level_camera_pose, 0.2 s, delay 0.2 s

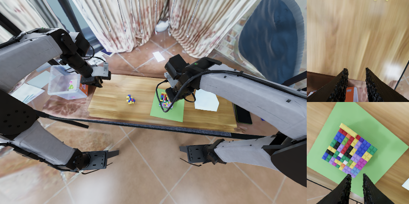R 113 455 226, -6 99 15, 92 -1 39, 19. L -286 446 301, 13 99 -1, 13 -3 -99, 28. Camera 555, 1 92 40, 100 -2 0
R528614306494599515592499539019 L429611325513599499513497401028

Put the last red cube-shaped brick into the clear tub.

L429610323510599498511497401028
